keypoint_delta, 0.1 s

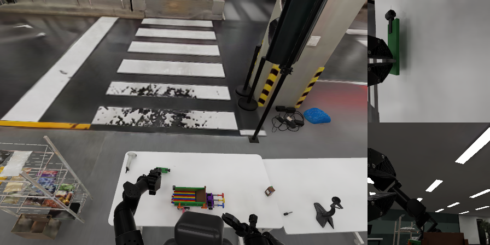R 290 1184 366, -80 -39 45, -37 92 14, 25. L -157 1355 762, 5 72 70, -100 -2 9, 6. Camera 1398, 2 72 69, 100 -3 0

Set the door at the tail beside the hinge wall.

R500500500501496499498504501 L510451483509511486497508489
